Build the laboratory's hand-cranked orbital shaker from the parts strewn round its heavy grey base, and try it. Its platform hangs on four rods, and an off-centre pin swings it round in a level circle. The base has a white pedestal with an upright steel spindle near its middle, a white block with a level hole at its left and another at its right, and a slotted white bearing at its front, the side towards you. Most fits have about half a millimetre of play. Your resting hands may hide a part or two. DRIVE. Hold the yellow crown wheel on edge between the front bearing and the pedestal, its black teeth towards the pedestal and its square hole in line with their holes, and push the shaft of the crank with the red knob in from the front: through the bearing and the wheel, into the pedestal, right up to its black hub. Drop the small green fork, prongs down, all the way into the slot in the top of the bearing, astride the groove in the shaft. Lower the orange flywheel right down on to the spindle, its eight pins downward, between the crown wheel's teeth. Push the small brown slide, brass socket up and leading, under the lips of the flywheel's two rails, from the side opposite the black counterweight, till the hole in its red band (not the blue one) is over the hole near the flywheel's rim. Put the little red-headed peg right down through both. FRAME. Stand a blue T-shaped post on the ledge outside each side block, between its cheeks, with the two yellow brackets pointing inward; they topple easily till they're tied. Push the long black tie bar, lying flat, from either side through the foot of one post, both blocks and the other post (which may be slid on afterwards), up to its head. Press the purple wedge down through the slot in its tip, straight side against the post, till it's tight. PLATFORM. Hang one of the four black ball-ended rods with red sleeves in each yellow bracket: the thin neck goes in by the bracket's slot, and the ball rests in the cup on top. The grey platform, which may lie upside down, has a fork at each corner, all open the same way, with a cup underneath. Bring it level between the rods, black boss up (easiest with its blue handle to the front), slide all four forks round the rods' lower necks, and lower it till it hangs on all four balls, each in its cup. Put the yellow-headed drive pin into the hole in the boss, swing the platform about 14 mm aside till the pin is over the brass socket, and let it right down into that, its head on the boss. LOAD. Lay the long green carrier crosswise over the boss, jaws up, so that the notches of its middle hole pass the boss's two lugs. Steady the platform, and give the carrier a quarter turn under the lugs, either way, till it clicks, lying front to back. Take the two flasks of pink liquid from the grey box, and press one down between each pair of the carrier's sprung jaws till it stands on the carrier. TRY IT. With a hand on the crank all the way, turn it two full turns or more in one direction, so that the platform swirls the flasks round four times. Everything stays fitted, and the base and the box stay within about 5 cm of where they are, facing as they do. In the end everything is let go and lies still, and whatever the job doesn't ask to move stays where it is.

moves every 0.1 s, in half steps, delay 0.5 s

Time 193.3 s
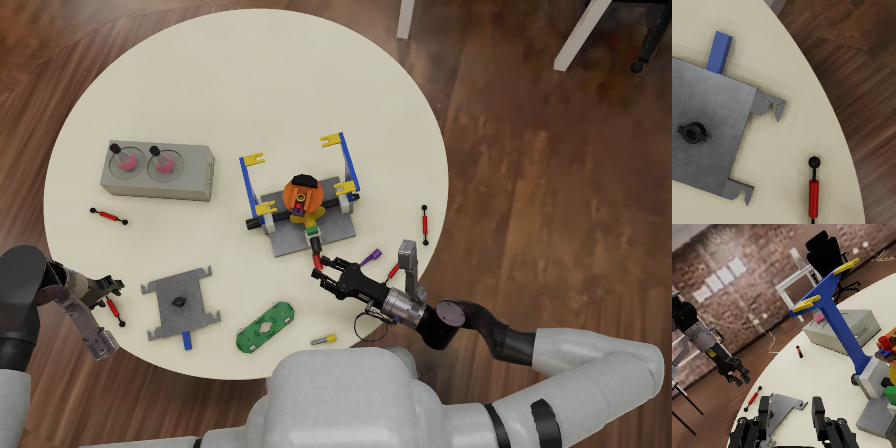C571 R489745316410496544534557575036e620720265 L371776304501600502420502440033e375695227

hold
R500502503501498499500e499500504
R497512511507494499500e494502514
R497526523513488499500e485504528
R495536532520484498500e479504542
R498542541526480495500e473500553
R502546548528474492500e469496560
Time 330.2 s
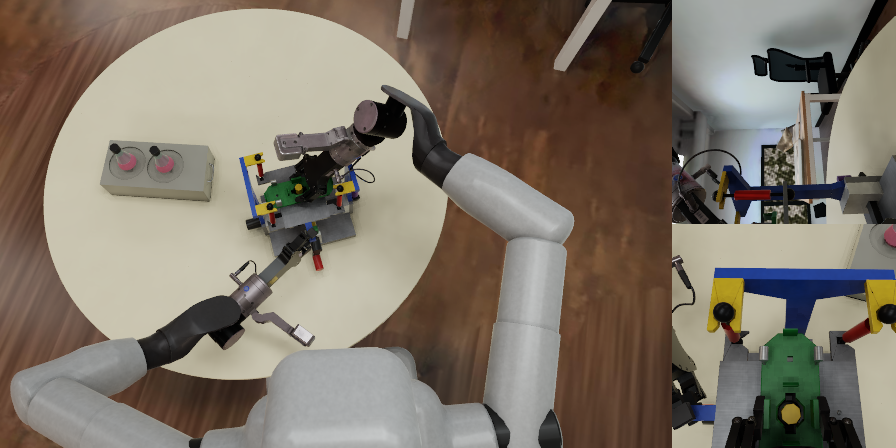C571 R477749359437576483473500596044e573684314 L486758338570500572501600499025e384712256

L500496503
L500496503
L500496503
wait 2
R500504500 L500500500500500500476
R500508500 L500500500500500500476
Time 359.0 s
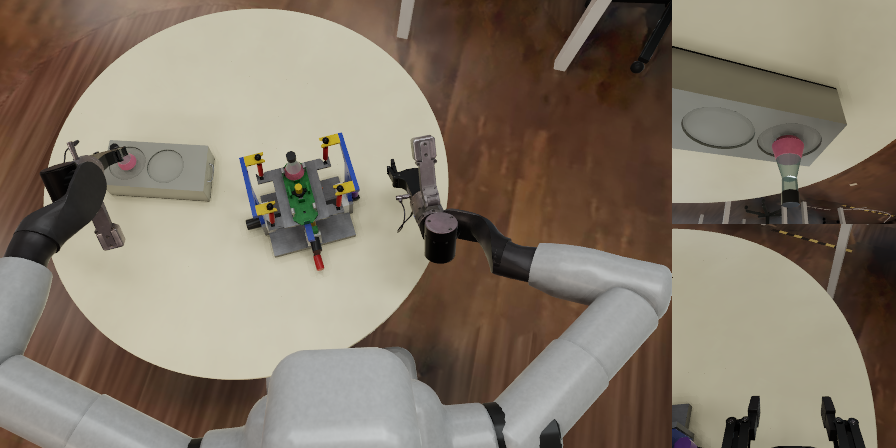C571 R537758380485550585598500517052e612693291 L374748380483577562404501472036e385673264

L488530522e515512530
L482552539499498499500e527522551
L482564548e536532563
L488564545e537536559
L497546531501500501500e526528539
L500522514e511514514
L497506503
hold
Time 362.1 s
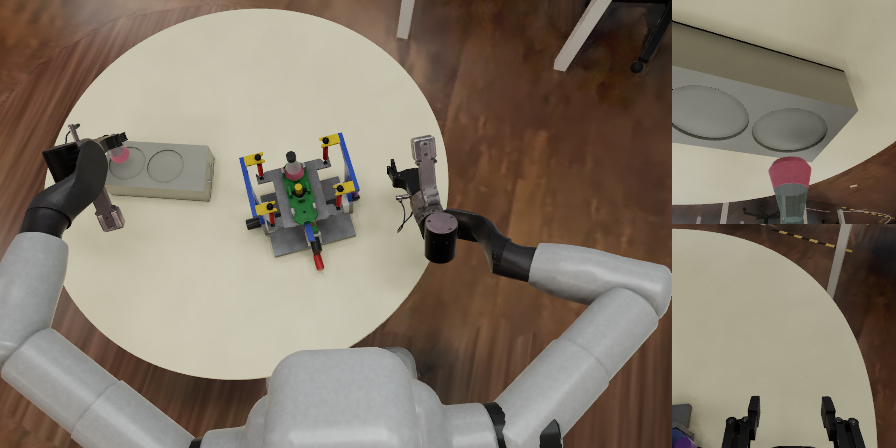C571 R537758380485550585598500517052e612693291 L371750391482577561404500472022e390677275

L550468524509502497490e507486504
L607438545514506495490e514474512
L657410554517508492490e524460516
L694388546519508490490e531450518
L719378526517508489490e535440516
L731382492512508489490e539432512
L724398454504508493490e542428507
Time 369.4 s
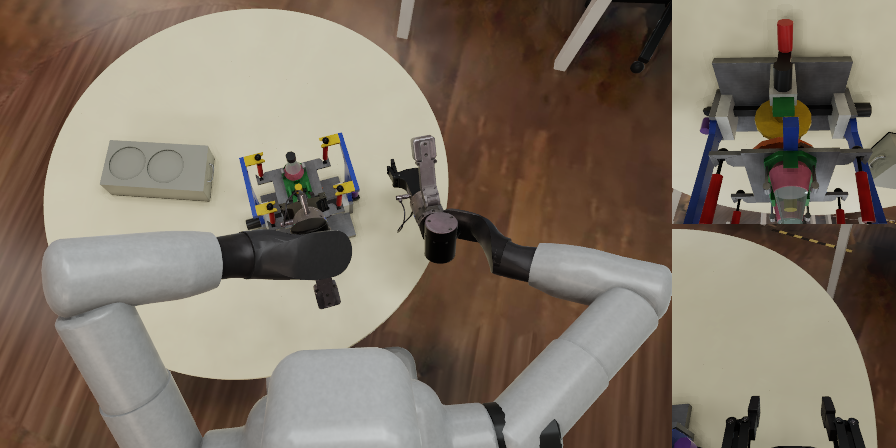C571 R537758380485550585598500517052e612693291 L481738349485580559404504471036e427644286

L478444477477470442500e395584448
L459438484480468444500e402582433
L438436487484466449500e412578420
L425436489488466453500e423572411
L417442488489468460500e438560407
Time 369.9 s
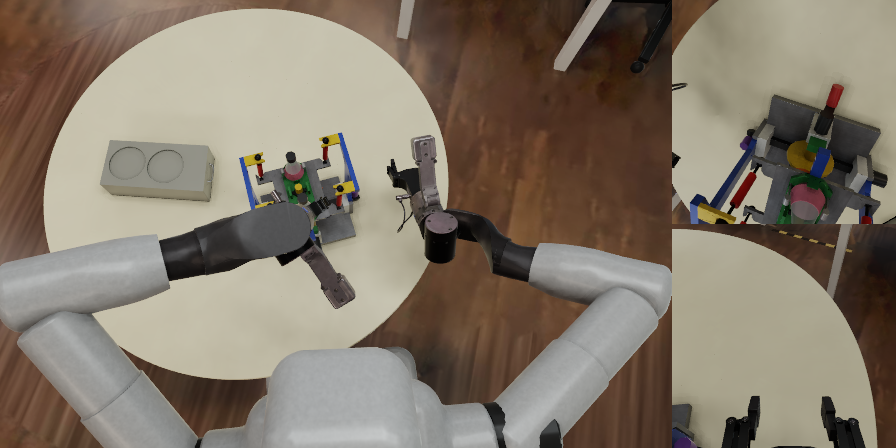C571 R537758380485550585598500517052e612693291 L485733340511590541420533450036e406658282

L414448488492470466500e451548408
L418456487496474473500e462538414
L428466486498478480500e473528426
L445476486499484487500e484518443
L466486491499490493500e491510464
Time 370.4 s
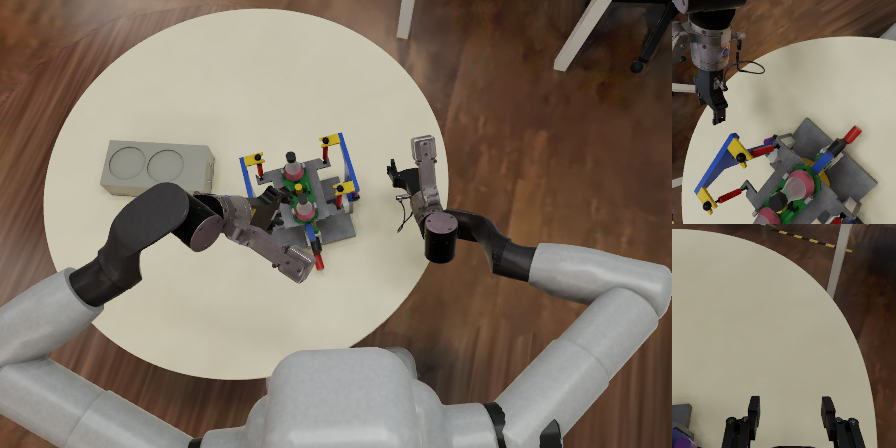C571 R537758380485550585598500517052e612693291 L471716335543583535461552424036e384677263

L487494496e497504486
hold
hold
hold
hold
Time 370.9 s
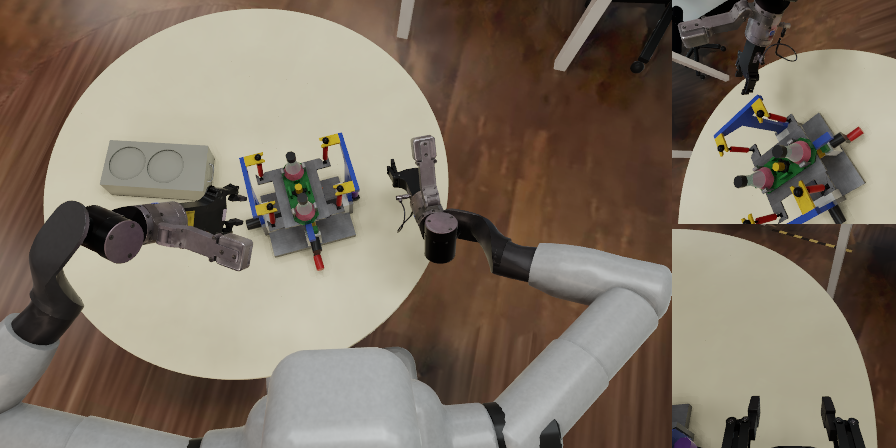C571 R537758380485550585598500517052e612694292 L456709333550577540482554418036e377684247

R467518474494498503500e488510511
R386560402480490511500e458538535
R299602302461480520500e423572552
R353574347471484516500e443554536
R359564316466484516500e434564527
R363558279457486516500e422578522
R392538327467484512500e442558514
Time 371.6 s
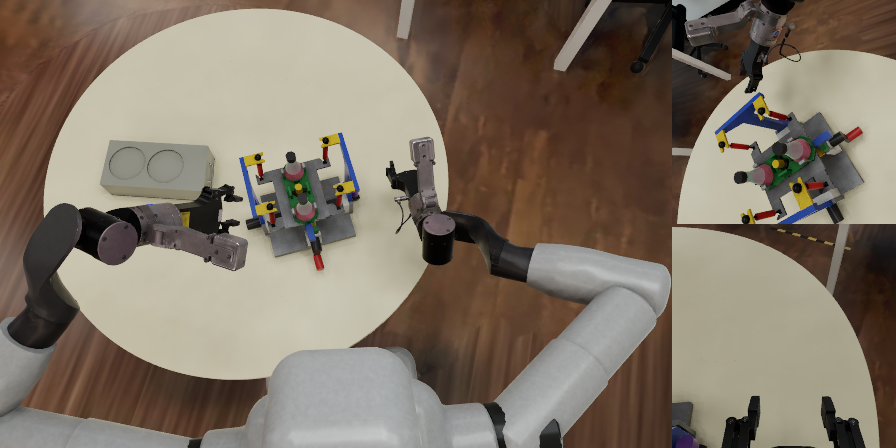C571 R533760376484552584599502517052e610696293 L455708332550577540484554418036e377684246

R448514403481492507500e467534504
R478504457491498503500e484514501
R484504471494496503500
R496500496
R497500497
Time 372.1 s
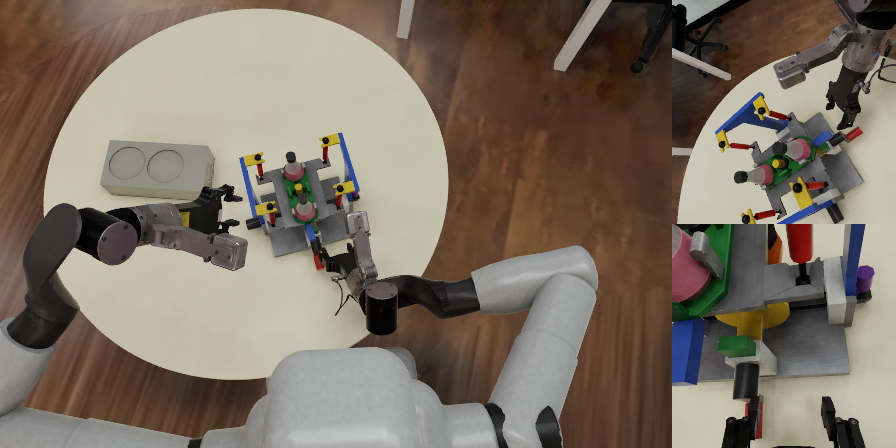C571 R494778327465572560594524526052e594711301 L455708332550577541484554418036e377684246

hold
hold
R494512506500500500478
R488522514500500500478
R487526518500500500485
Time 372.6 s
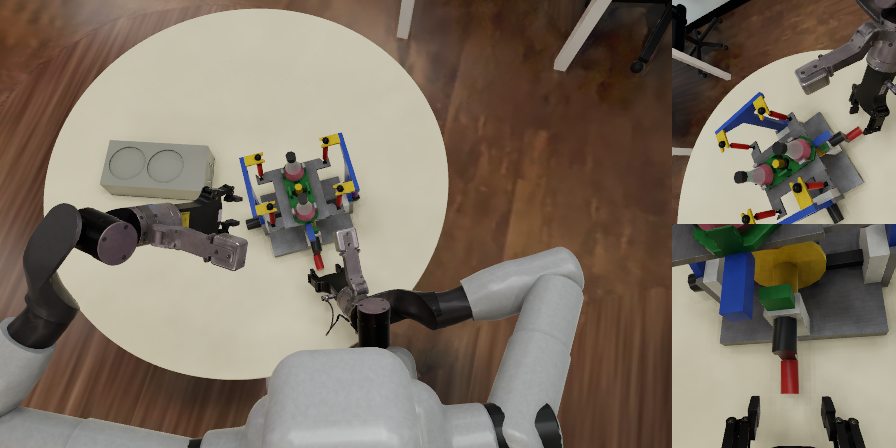C571 R492779322463574557593526526052e591714302 L455708332550577541484554418036e377684246

R488526517
R494518508
R494516506e486492511
R493514507e484492512
R493510513
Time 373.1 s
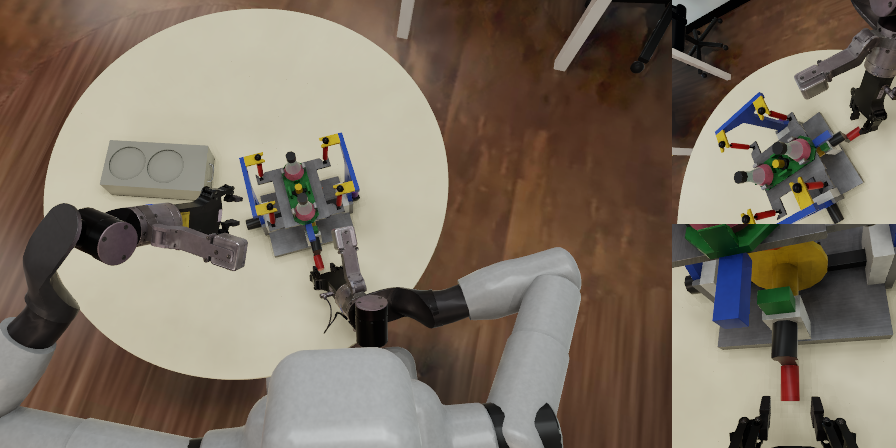C571 R490781324463574557593527526033e590715302 L455708332550577541484554418036e377684246

R496506507
R496508504
R494512506
R493514507
R494512503e486496508
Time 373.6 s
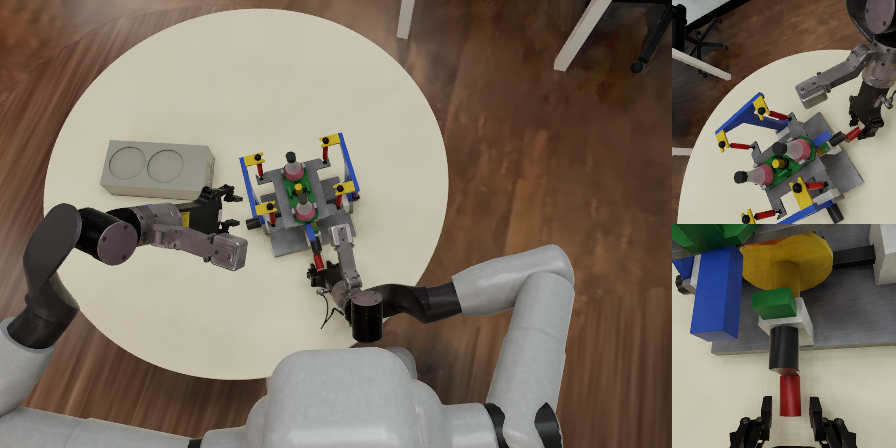C571 R489785327463574556593527526032e588715303 L455708332550577541484554418036e377684246

R497508500e489494508
hold
hold
hold
R497498500500500500469
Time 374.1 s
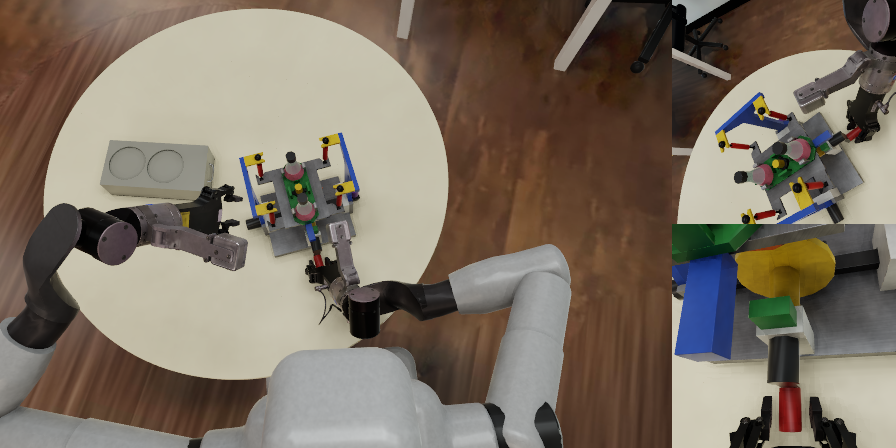C571 R487788329463574556593527526032e586715303 L455708332550577541484554418036e377684246

R497500500500500500469
R499500501500502500480
R500500500500502500483
R500500500500500500483
R500500500500500500483
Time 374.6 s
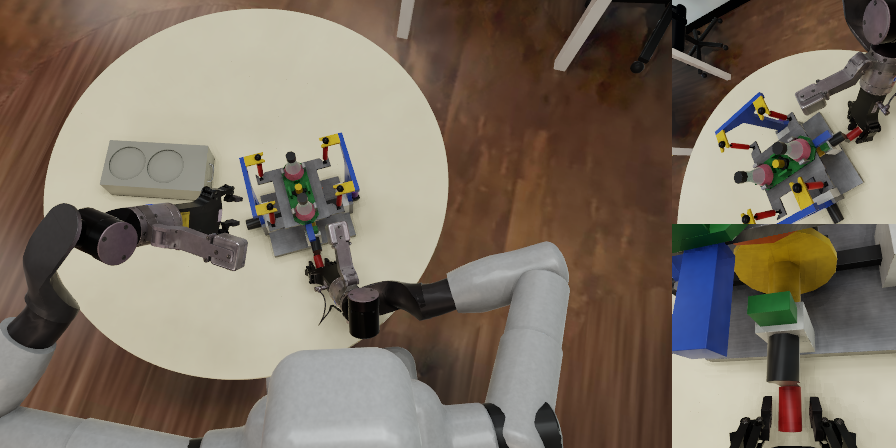C571 R487788329463574556593526526021e585714304 L455708332550577541484554418036e377684246

hold
hold
hold
hold
R486496497
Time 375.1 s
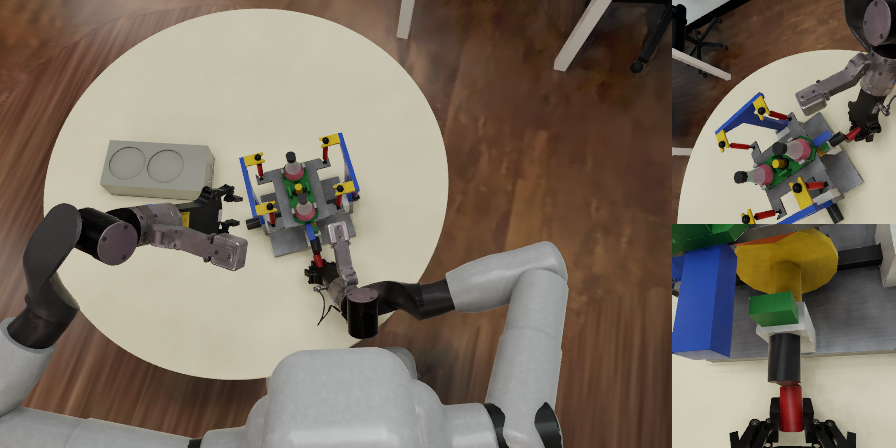C571 R487788329463574557593526526018e584714304 L455708332550577541484554418036e377684246

R472490494
R465480492
R465472492
R473466495
R480460497e478470518
R490456498e488460520
R497454503
R508458506
R517462506
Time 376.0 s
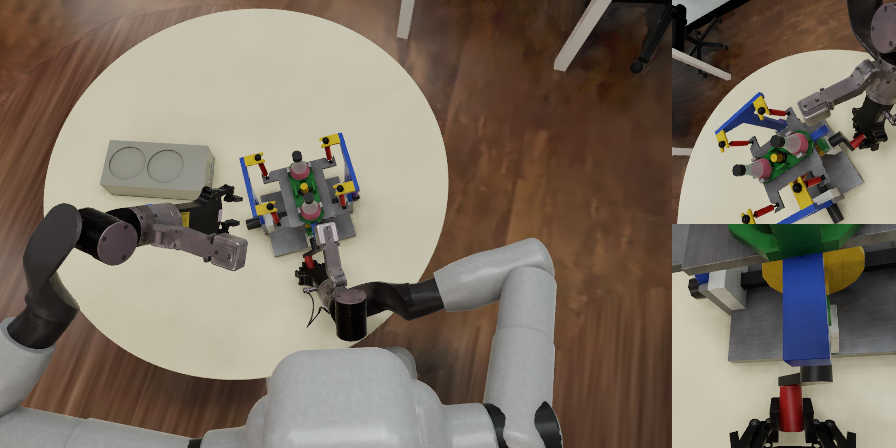C571 R482785327464574556593526525018e580714306 L455708332550577541484554418036e377684246

R525468509e524458505
R531472512e527454505
R536482515
R539490515
R539502512
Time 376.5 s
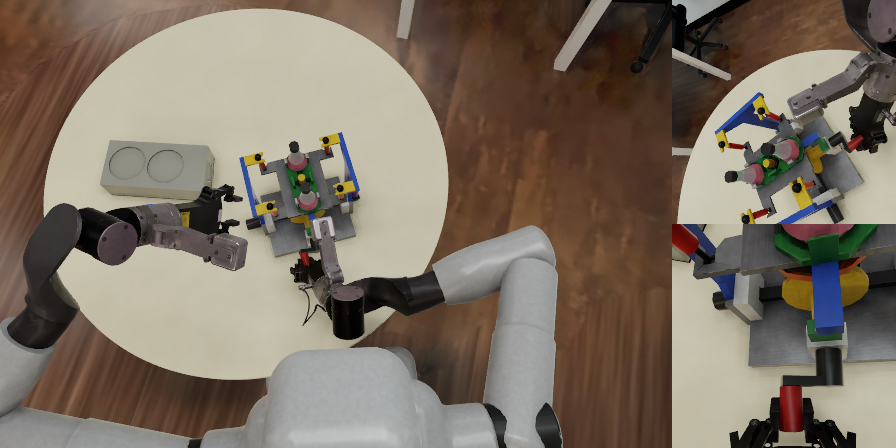C571 R481776327464574556593526525018e579708309 L455708332550577541484554418036e377684246

R539508512
R537520512e526484492
R535528511e519486493
R528536509
R522544509
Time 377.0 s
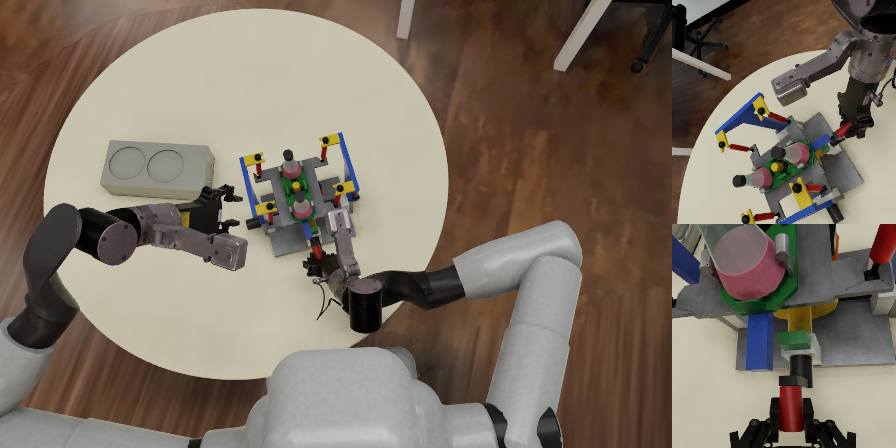C571 R488771329463574556593527526018e587701308 L455708332550577541484554418036e377684246

R508542503
R497540500
R489538497
R482536495
R475528494
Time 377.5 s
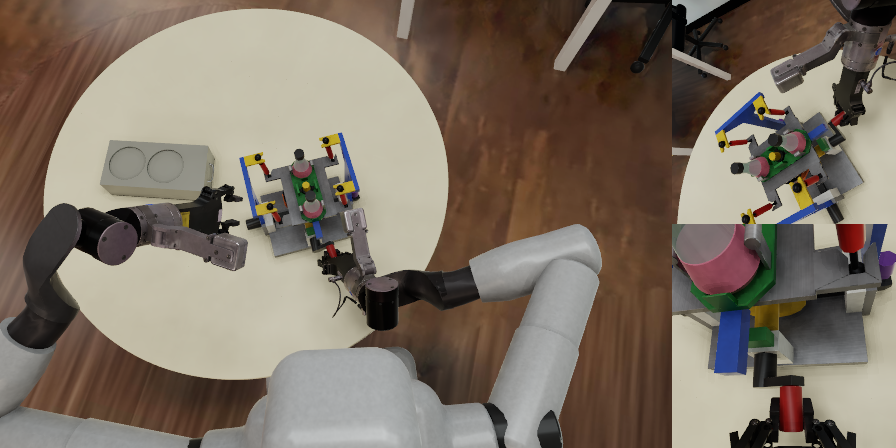C571 R495777331463574556593526526018e592699306 L455708332550577541484554418036e377684246

R468522492
R463514491
R461506491
R461494491
R462486489
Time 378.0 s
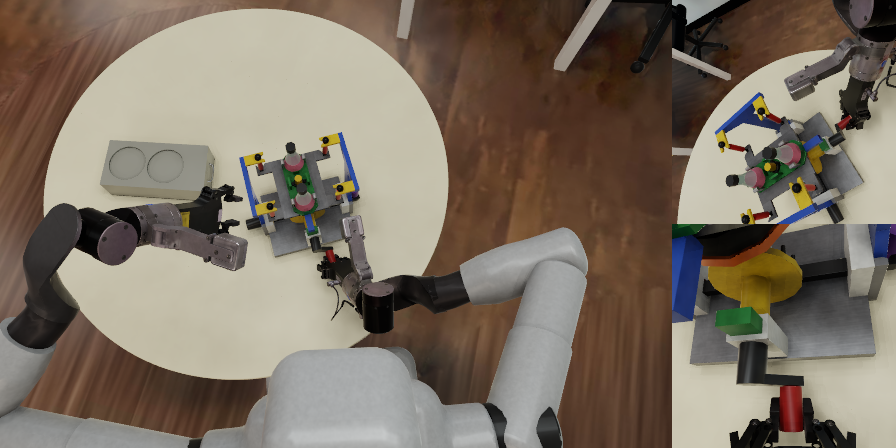C571 R494786331464574557593526525018e588704307 L455708332550577541484554418036e377684246

R465478492
R468470492
R476464495e476472515
R483458497e481464515
R493454501
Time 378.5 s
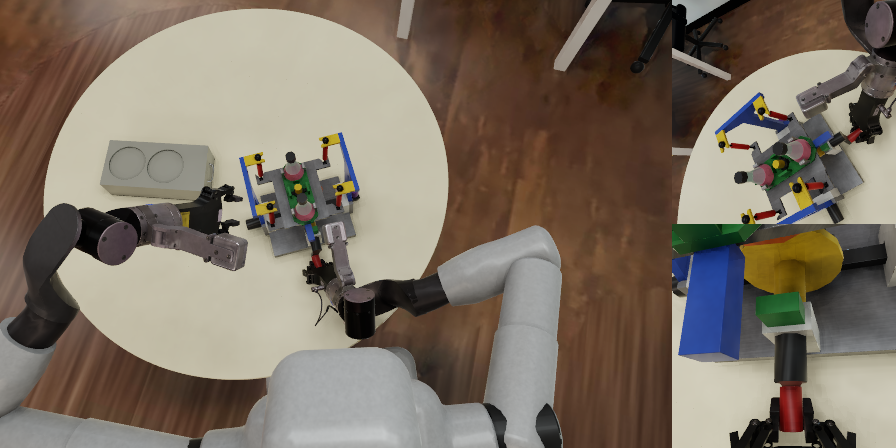C571 R485788328464574557593526525018e579708309 L455708332550577541484554418036e377684246

R500456503
R511460506
R518464507e518458505
R527470510e524454502
R534474512
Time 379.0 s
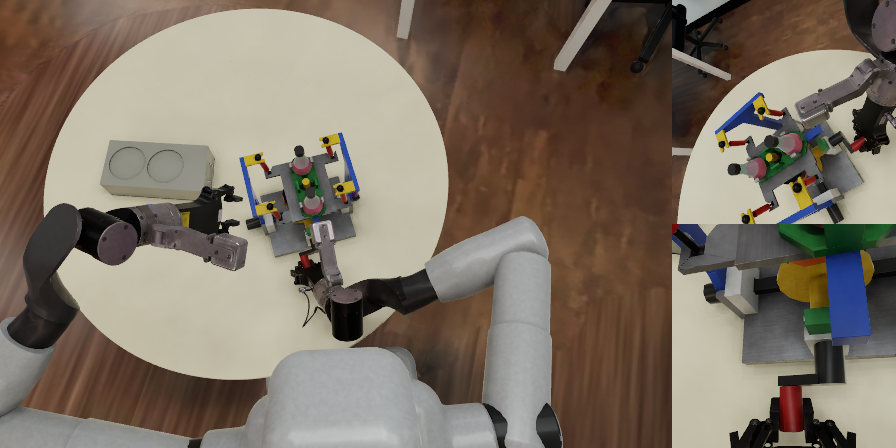C571 R480780327464574556593526525018e575703311 L455708332550577541484554418036e377684246

R538484513
R539494512
R538504511
R539512512e530484491
R535522511e523490492
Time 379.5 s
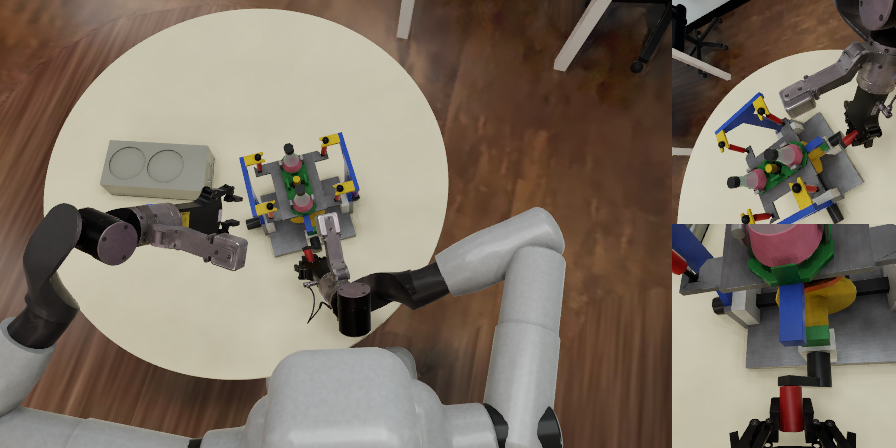C571 R484772328463574556593527525018e578696312 L455708332550577541484554418036e377684246

R532530511
R525538509
R515542505
R504540501
R497540500
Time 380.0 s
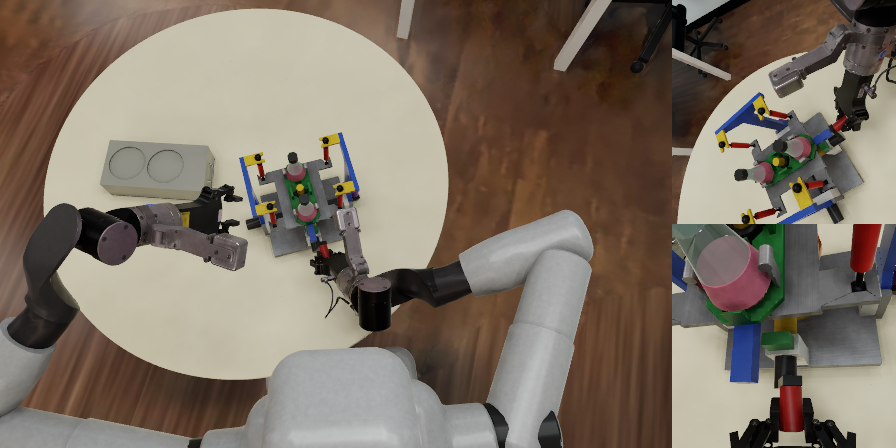C571 R492772330463574556593527526018e587693309 L455708332550577541484554418036e377684246

R486536497
R479534495
R470526492
R466520491
R463510491
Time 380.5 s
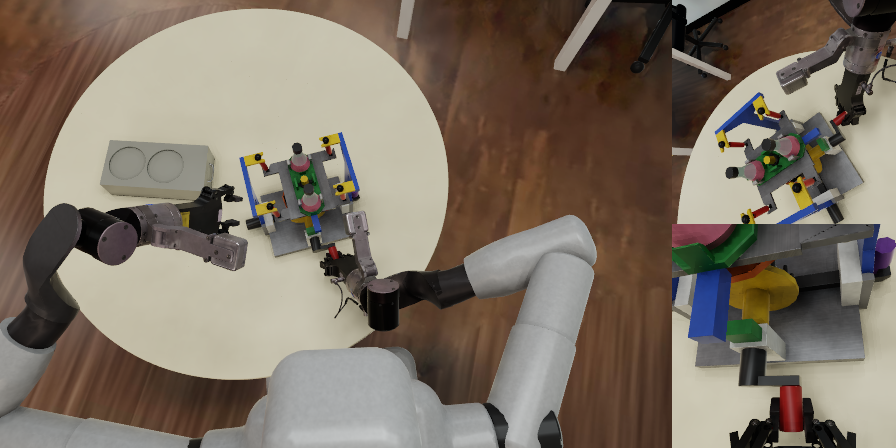C571 R496782331463574557593526526018e587696309 L455708332550577541484554418036e377684246

R461504491
R463494491
R468488492
R475488494
R483490497
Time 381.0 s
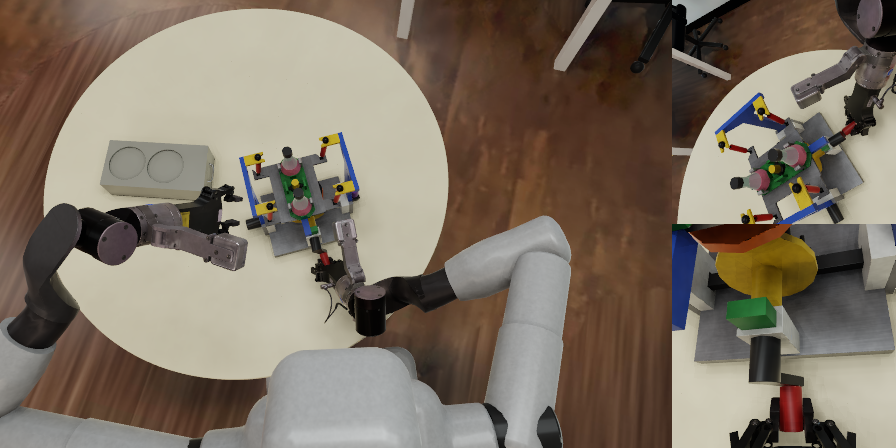C571 R489788330464574557593526525018e580701310 L455708332550577541484554418036e377684246

R483482497
R482472495
R483476497
R492486500
R497496500
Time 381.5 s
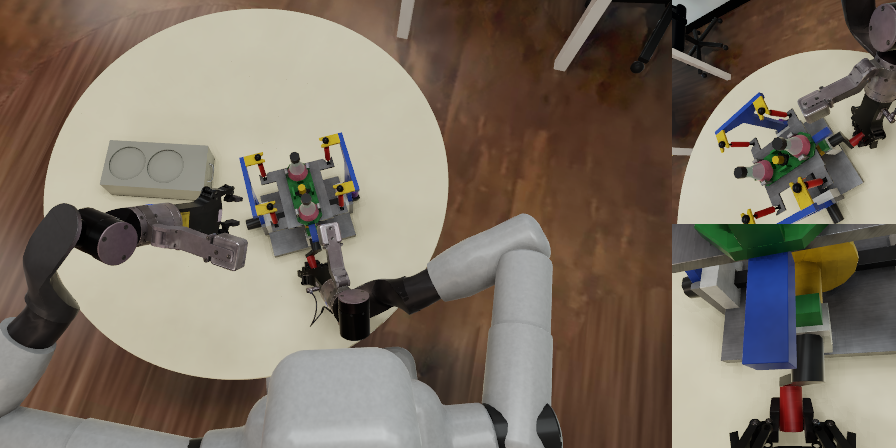C571 R483787328464574557593526525018e574702312 L455708332550577541484554418036e377684246

hold
hold
R499498501500500500515
R499498501500500500515
R499498501500498500513
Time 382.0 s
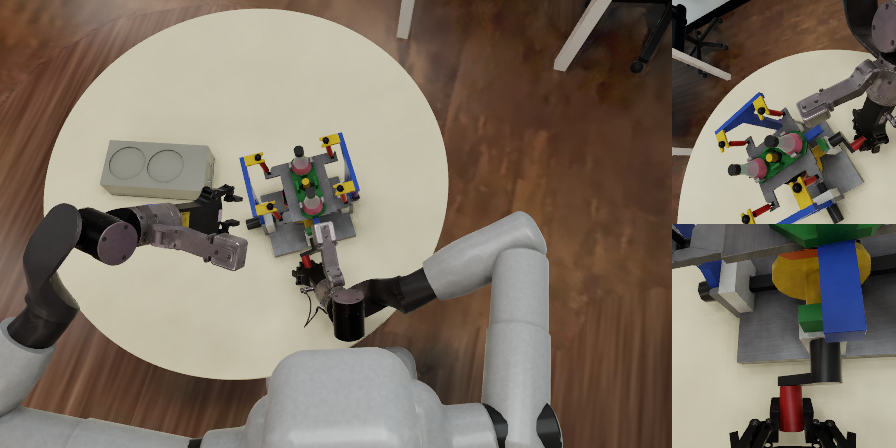C571 R481784327464574556593526525018e572702312 L455708332550577541484554418036e377684246

hold
hold
hold
hold
R512482486
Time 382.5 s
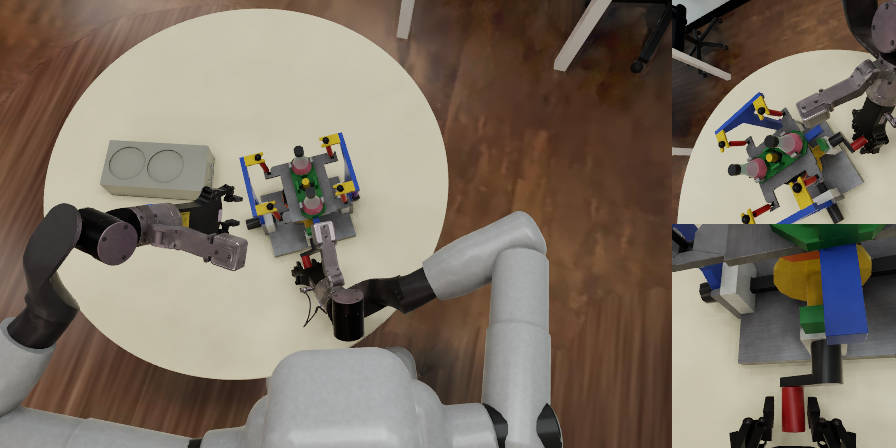C571 R480783327463574556593526526031e572701312 L455708332550577541484554418036e377684246

R519464471
R521452464
R519450465e503456506
R510468479e497466506
R503488494
hold
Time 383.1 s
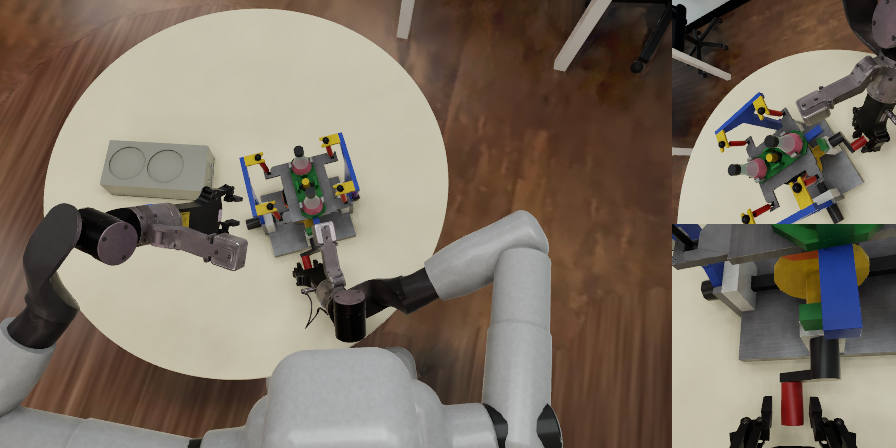C571 R482781325464574556593526526032e573700312 L455708332550577541484554418036e377684246

hold
hold
hold
hold
hold
